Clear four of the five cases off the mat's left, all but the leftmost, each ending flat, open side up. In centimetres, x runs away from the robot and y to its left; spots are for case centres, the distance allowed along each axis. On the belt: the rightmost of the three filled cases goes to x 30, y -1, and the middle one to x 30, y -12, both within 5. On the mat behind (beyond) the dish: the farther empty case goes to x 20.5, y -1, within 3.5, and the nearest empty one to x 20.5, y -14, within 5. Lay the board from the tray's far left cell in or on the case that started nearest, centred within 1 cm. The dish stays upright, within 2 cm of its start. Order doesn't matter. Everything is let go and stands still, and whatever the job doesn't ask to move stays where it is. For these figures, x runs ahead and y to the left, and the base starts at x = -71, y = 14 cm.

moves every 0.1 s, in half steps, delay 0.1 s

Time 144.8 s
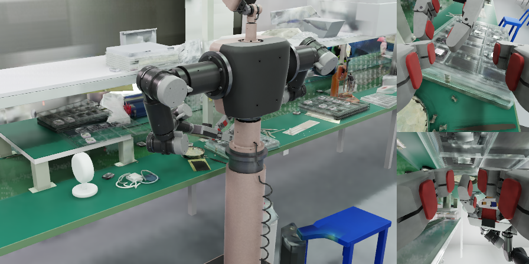C520 R524700780433555451559500420051e614640775 L530698766561544567577491436106e461652637 E500554

hold
hold
R500500500500500500506
hold
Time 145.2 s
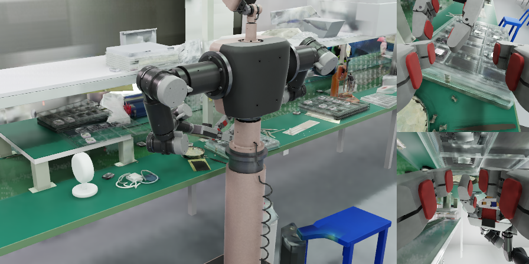C520 R524700780433555451559500420051e614640775 L530698766561544567577491436106e461652637 E500554

hold
hold
R500502500500500500506
hold
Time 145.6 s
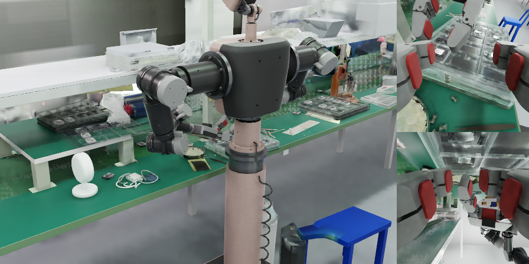C520 R524700780433555451559500420050e615640775 L530698766561544567577491436106e461652637 E500554

hold
R499500502500500500505
hold
hold
